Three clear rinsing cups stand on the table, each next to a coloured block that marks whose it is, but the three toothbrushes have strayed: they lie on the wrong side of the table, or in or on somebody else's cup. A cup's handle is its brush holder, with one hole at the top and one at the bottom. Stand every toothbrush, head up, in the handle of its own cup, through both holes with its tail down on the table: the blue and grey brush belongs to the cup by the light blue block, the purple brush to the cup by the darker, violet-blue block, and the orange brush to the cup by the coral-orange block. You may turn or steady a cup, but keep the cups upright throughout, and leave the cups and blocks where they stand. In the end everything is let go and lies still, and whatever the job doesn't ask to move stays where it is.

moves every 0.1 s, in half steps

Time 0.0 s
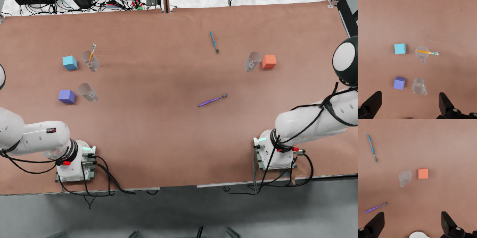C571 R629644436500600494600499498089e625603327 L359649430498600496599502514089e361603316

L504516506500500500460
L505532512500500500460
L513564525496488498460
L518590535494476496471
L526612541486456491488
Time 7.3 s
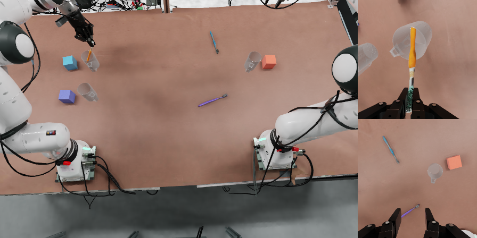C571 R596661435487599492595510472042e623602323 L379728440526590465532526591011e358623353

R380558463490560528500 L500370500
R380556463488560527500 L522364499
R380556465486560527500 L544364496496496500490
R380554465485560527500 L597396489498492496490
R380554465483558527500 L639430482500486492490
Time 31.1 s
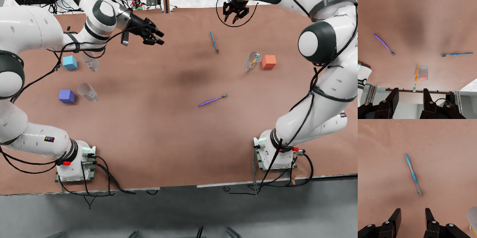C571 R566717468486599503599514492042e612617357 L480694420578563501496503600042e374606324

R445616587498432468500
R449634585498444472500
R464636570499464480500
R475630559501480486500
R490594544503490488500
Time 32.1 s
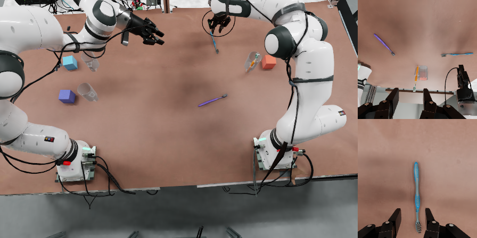C571 R556751482496600497598504520042e603644379 L480694420578563501496503600042e374606324

R506484508507496490500
R508486506505496490500
R506488504504498492500
R506490500502500494500
R506492498
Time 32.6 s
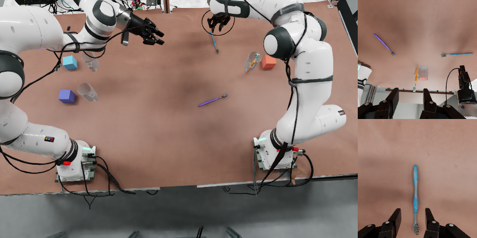C571 R557750483499600500597501522042e602644378 L480694420578563501496503600042e374606324

R506494496
R504494494
R502496494
R500498494
R500500496
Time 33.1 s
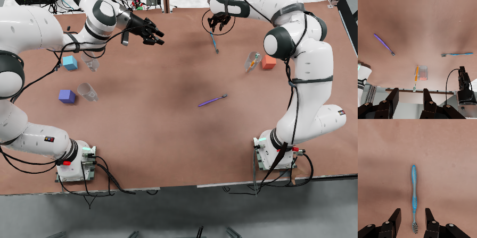C571 R557749483500600500598500521042e602644378 L480694420578563501496503600042e374606324

R500502496
hold
hold
hold
hold
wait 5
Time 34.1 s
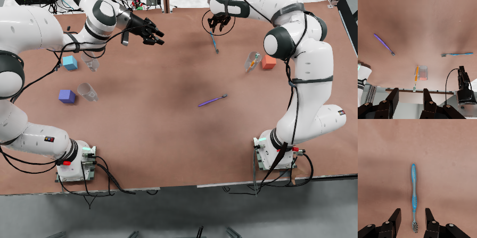C571 R557749482501600499598500521042e602644378 L480694420578563501496503600042e374606324

R498508508500500500524
R495518516500500500524
R490542530500500500524
R488566541500500500511
R485590549
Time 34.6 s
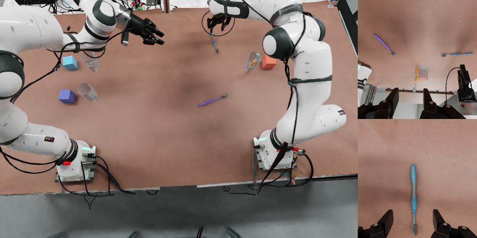C571 R557751483501600499598499521066e602645379 L480694420578563501496503600042e374606324

R483608555
R485600551
R486586545
R488564539
R490544534
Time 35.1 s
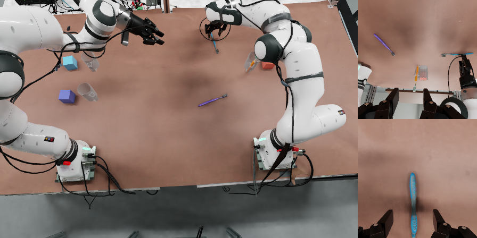C571 R556767487501600498598499521066e599659384 L480694420578563501496503600042e374606324

R492534530
R495532526
R495532524
R495536522
R495530522
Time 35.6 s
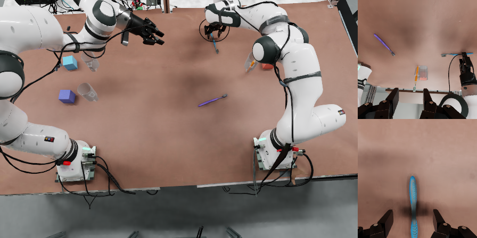C571 R556770488501600498598499521066e599663385 L480694420578563501496503600042e374606324

R495526522
R495520522
R497516522
R497514522
R497514522
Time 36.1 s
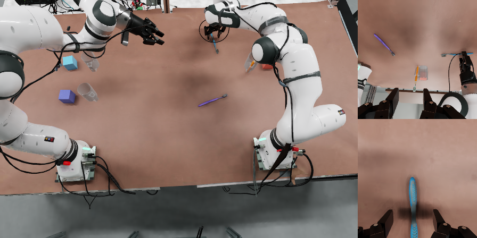C571 R556772488501600498598499521066e599664385 L480694420578563501496503600042e374606324

R495514520
R495508518
R495500516
R497492510
R500490506
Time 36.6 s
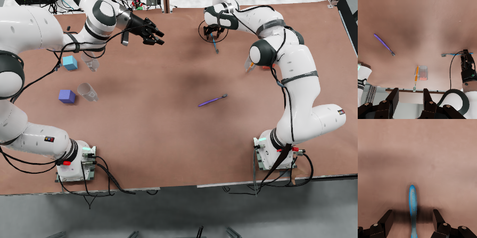C571 R555774491501600500598499520066e598669386 L480694420578563501496503600042e374606324

R502492500
R502494496
R502498492
R502498492
R502498492
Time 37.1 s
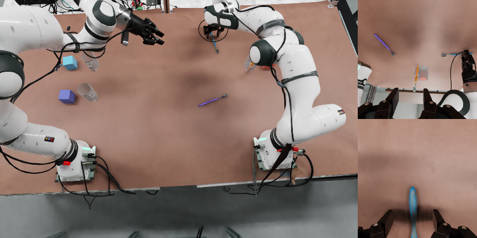C571 R555774491501600500598499521066e598669386 L480694420578563501496503600042e374606324

R502498492
R502498492
R502498492
R502498494
R502498494
R500498494
R500496496
